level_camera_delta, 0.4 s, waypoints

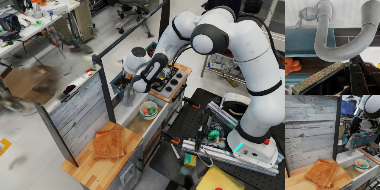R -121 951 880, -30 93 19, -54 -1 -84, 2. Camera 1267, 0 75 66, 100 0 0

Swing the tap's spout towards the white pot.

R546498487502503502499
